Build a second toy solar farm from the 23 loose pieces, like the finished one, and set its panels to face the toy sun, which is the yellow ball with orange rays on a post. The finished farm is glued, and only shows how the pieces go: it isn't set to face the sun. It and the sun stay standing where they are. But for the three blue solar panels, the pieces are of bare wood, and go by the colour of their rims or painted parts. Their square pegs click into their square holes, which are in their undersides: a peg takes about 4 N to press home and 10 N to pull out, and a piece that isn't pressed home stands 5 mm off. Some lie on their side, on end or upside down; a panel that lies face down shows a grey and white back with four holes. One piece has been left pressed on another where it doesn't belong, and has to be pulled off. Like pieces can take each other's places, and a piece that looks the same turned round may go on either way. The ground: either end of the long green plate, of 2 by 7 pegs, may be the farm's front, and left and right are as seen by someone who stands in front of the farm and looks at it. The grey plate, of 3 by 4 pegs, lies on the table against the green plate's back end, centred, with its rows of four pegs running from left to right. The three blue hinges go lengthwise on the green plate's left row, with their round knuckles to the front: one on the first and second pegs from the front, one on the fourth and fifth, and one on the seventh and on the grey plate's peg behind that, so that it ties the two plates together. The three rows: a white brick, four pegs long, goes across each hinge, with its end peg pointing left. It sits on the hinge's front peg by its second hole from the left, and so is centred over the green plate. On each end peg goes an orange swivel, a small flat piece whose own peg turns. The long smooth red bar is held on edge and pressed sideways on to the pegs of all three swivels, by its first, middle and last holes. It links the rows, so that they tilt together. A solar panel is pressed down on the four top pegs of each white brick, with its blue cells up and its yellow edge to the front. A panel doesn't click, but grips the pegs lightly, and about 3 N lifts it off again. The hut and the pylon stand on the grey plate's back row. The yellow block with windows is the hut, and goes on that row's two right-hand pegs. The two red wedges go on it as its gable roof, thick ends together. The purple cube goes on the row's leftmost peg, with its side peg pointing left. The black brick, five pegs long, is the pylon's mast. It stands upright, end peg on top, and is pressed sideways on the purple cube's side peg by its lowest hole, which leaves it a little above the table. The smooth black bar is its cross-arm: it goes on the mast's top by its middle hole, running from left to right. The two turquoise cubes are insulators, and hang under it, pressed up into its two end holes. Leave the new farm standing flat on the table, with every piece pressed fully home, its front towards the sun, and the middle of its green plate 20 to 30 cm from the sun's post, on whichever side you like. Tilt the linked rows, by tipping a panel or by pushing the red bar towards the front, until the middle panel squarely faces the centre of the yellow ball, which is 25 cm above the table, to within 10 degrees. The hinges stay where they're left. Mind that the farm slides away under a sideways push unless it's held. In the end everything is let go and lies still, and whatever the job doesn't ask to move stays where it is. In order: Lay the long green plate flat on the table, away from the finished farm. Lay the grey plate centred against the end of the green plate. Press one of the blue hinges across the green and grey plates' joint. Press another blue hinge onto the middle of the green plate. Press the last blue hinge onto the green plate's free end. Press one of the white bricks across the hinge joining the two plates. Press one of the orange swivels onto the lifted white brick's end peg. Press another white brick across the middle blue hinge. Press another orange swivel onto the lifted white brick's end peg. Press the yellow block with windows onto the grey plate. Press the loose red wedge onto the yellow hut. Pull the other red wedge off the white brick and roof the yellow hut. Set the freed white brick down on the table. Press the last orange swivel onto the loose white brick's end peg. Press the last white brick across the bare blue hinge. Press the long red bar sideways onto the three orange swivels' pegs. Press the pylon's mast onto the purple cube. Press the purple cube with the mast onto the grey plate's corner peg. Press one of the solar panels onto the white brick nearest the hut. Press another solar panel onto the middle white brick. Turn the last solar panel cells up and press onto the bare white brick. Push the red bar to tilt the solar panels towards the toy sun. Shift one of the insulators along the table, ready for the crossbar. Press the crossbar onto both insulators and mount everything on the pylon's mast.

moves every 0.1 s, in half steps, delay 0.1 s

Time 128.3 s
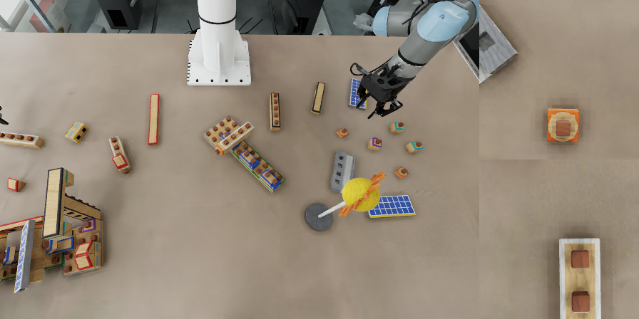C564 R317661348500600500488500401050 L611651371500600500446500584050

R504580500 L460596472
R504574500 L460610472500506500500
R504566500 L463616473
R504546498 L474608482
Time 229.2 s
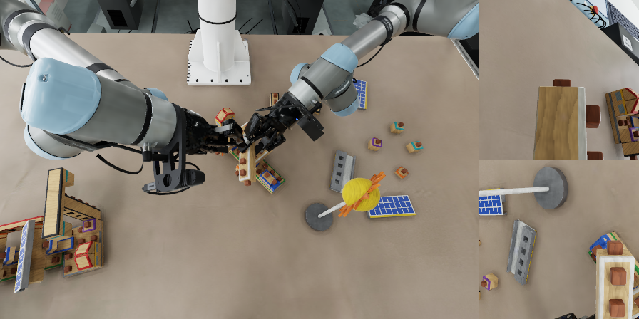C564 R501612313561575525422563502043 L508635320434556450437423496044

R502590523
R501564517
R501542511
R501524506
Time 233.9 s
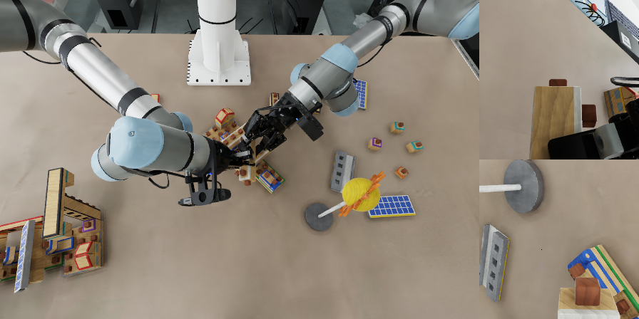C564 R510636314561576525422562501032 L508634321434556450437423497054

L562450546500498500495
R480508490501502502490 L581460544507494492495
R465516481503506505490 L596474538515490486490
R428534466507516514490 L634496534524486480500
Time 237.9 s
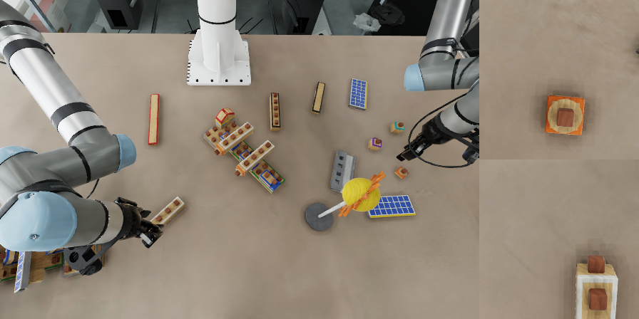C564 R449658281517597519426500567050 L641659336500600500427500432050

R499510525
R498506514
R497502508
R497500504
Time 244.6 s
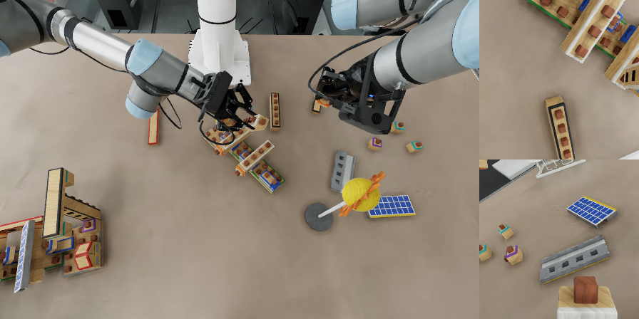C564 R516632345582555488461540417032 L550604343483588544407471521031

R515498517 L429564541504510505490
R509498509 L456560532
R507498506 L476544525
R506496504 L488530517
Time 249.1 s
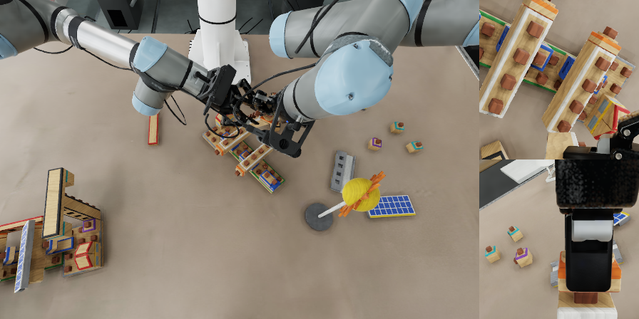C564 R519632348584554488463539416032 L522618340483586547409468526031

L500506504
L499506503
L499504503
L499504503
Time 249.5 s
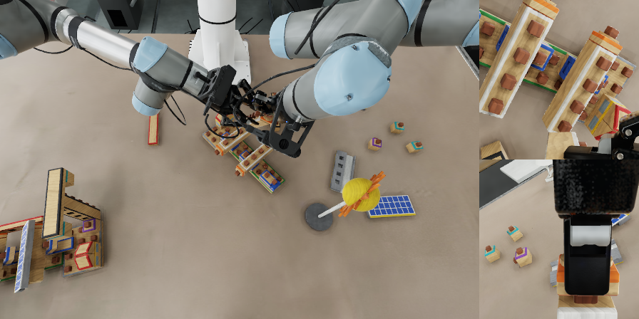C564 R519632348583554488462539416032 L522619340483586547409468526031

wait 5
L501502502
L500504504
L498508505
L499510507
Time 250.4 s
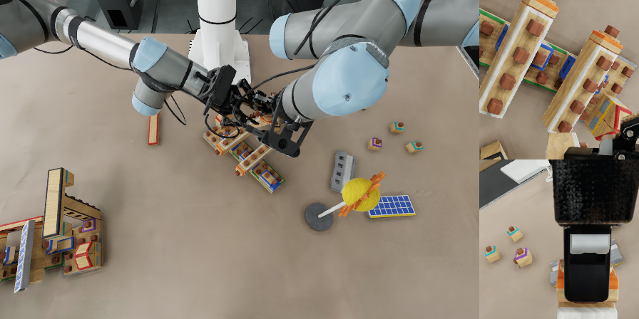C564 R519632348584554488463539416032 L522619341483586547409468526031

L498510505
L498510505
L498510505
L498508505
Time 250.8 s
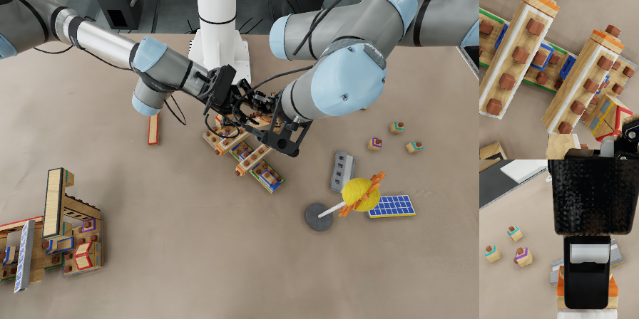C564 R519632348584554488463539416032 L521620341483587547409468526031

L498508505
L500508504503500501490
L500506504
L500506504
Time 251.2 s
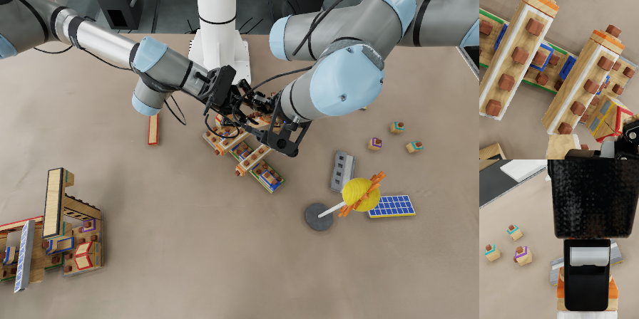C564 R518632348583554488463539416032 L521621341483587547409468526031

L500500500
R501498497 L501494497
R501496497 L502490495
R501496497 L503486492499500498490
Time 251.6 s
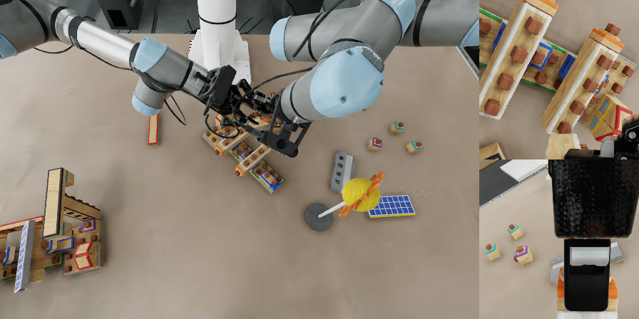C564 R518632348583554488463539416032 L521621342483586548409467526031

R500498496 L503488492
L501490493
L502492495
L500492496
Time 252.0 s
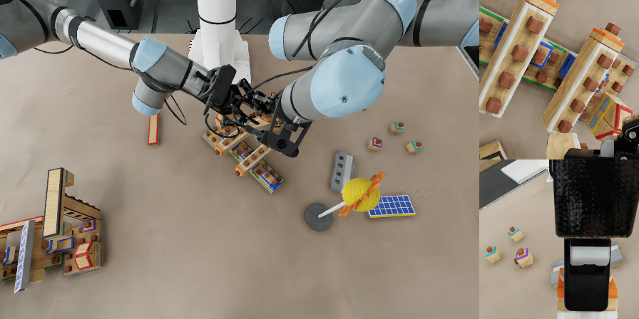C564 R519631348584553488463539416032 L522620341483586548409468526031

L500494496
L500494496
R500504500 L500496496
R500504500 L501496497
R498506501
R498506501
R499506503
R499506503
R499506503
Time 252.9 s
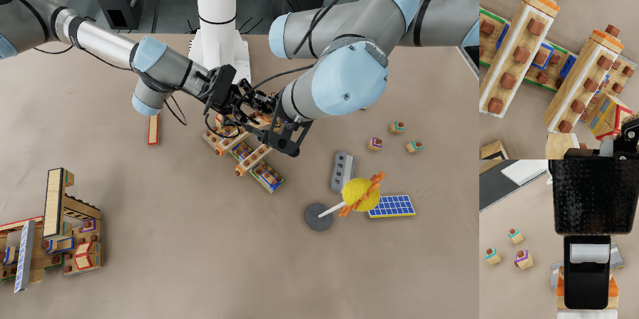C564 R519631347584553488463539416032 L522619341483587547409468526031

L499504503
L499504503
L501500502
L500496500
L501492497
L501490497
L501486493
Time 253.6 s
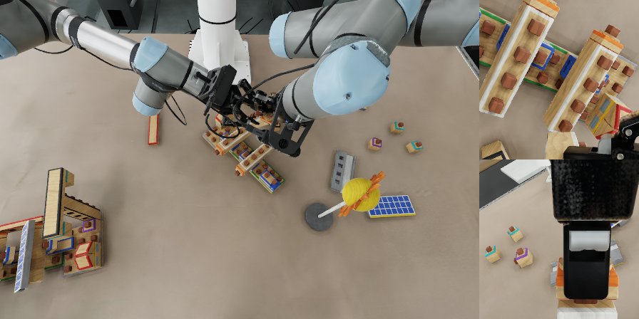C564 R519632348584553488463539416032 L522619341483587547409468526031

L503484492
L503488492
L502490495
L502494495
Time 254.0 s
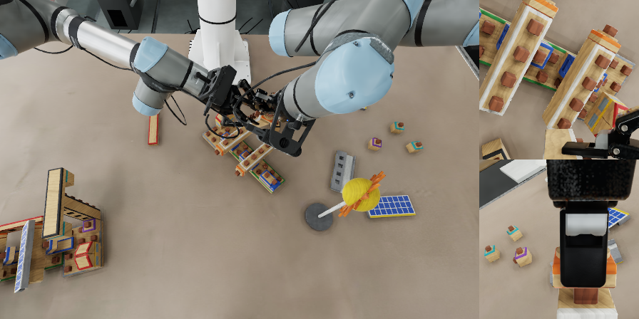C564 R519632348583554488462539416032 L522617340483586547409468526031

L501496497
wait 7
L517496507
L535492517
L563484530
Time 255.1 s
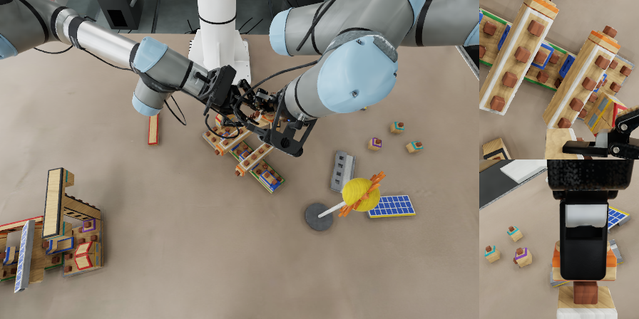C564 R519632347584554488463539416032 L522616340483587547409468526031

L586478541
L591478547
L591480552
L569492547
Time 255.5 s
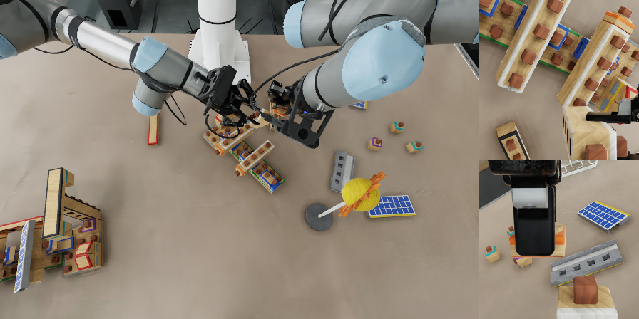C564 R519632347584554488463539416032 L531614344483587547409468526031

L550502540
L532506529
L518506518
L510504511
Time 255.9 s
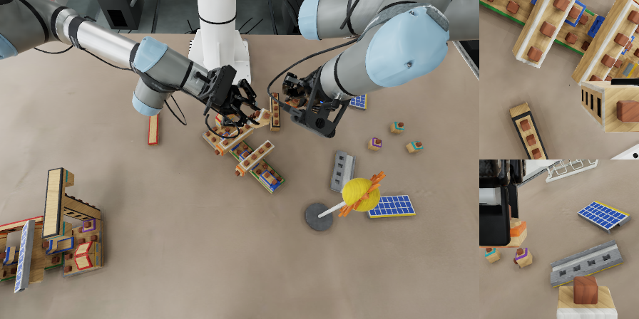C564 R519632347584553488463539416032 L538613348483587547409468526031

L503504507
L501502506
L500502504
L500502504
hold
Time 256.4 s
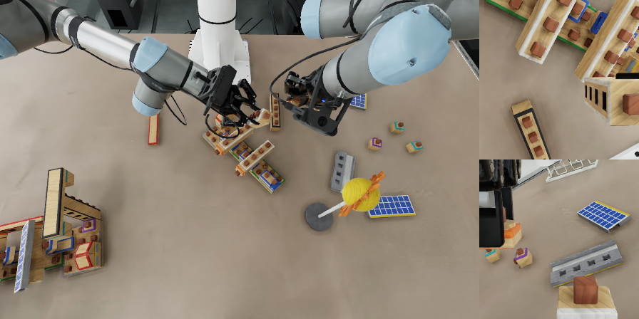C564 R519632347584554488463539416032 L539614349483587547409468526031

hold
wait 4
L482500482
L465500468
L436498444499500498490
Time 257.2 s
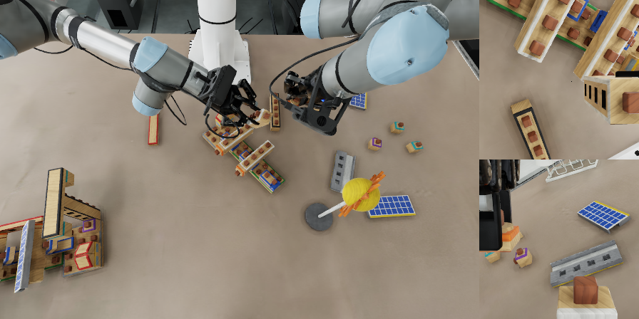C564 R519632347584554488463539416032 L538614349483586547409468526031

L415496428
L409502430498500496490
L410508441
L430518465
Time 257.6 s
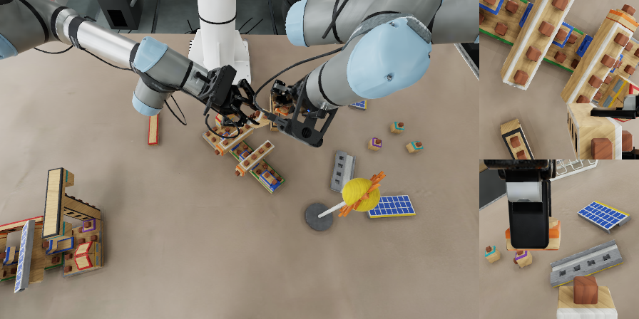C564 R519632347584554488463539416032 L530614342484587547409469526031

L450526484
L469522495
L482516500
L491510500
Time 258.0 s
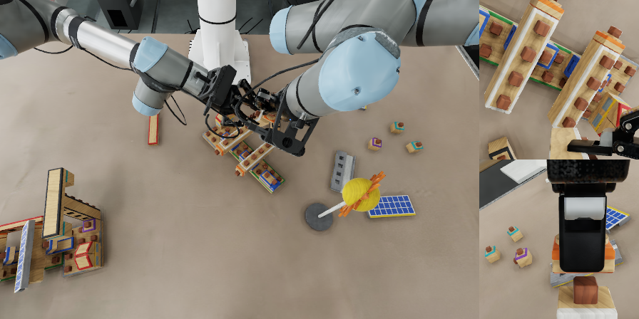C564 R519632347584554488463539416032 L523616339485587547408470526031

L496504500
hold
hold
hold
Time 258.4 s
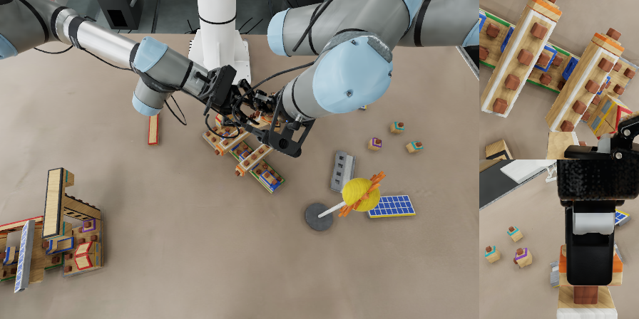C564 R519632347584554488463539416032 L522617339485587547408470526031

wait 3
L501500502
L501502502
L501504502
L501504502
L499506503
L500508504
L498508505
L498508505
L498510505
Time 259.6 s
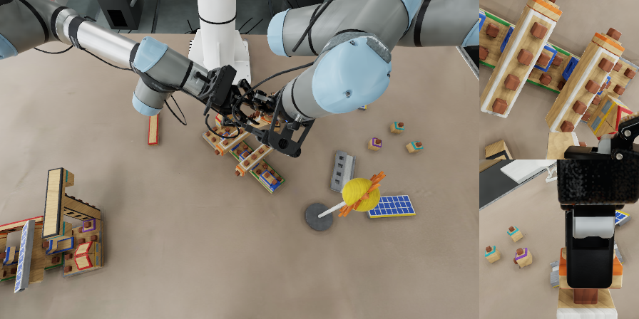C564 R519632347584554488463539416032 L522618339485587547408470526031

L498510505
L498510505
L500508504
L500506504
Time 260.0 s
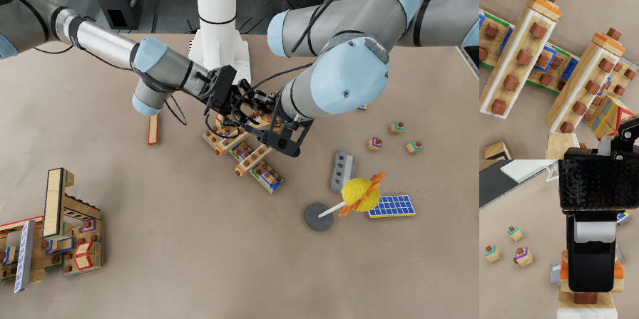C564 R519632348583554488463539416032 L522618340485587546408470526031

L500500500
hold
hold
hold
L500498500
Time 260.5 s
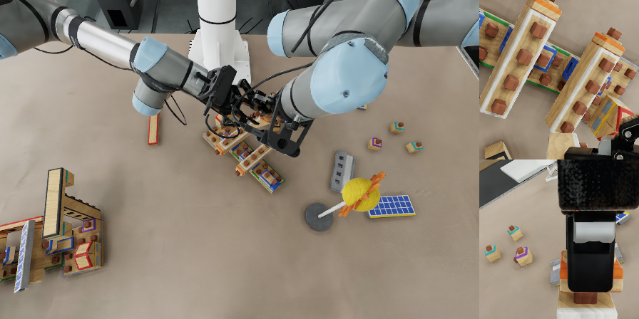C564 R519632348583554488463539416032 L522618340485587547408470527031

L501498497
L501496497
L501496497
L503494496
L502494495
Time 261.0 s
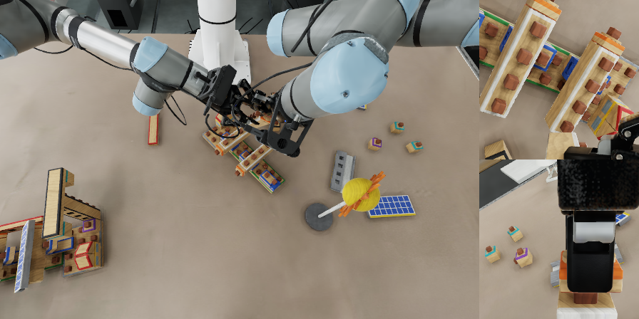C564 R519632348584553488463539416032 L522618340485587547408470527031

L502492495
L500494496
L501496497
hold
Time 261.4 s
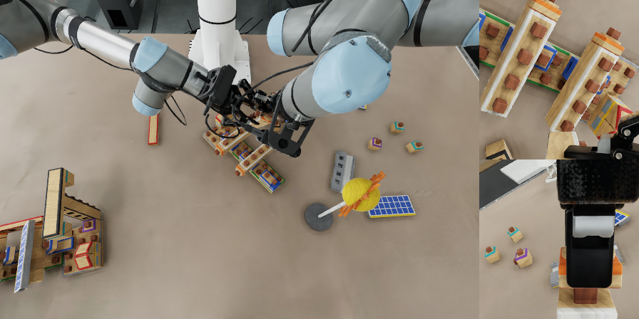C564 R519632347584553488463539416032 L522617339485587547408470527031

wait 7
L499502503
L499504503
L500506504
L500508504
L499508507
L499510507
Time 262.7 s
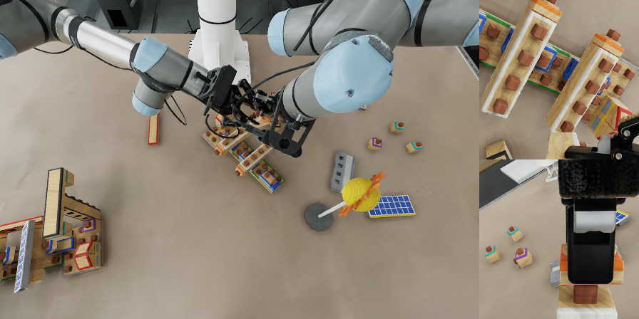C564 R519632347584554488463539416032 L522617339484587546408470526031

L497510508
L497510508
L497510508
L499508507
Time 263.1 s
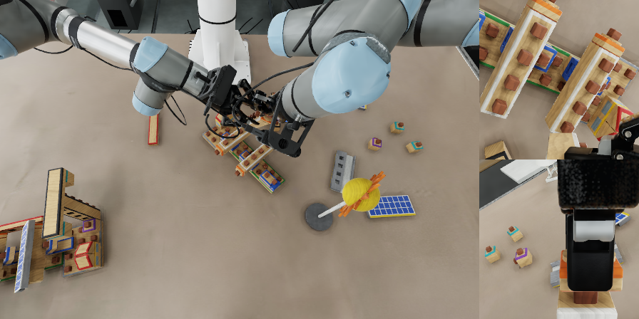C564 R519632347584554488463539416032 L522618340484587546408470526031

L499508507
L498508505
L500500500
hold
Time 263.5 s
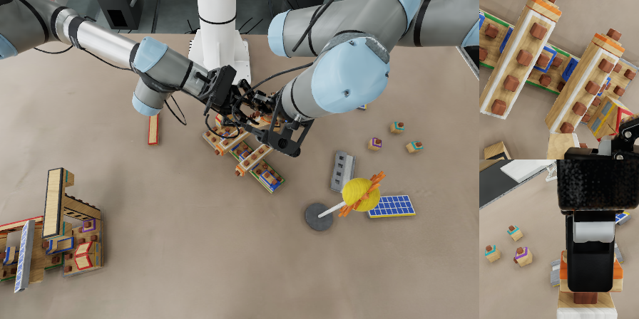C564 R519632348583554488463539416032 L522618340484587546408470526031

hold
hold
hold
hold
hold
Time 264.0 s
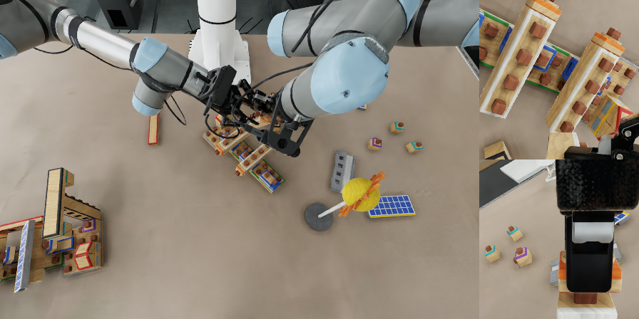C564 R519632348583554488463539416032 L522618340485587547408470526031

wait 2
L500500500
L502498499
L502496499
L501494497
L501494497
L501492497
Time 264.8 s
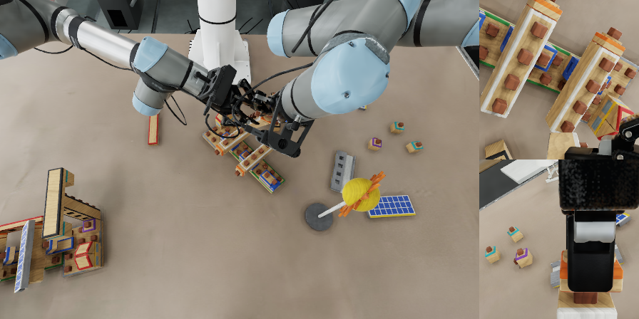C564 R519632348584553488463539416032 L522618340485587547408470526031

L501494497
L502494499
hold
hold
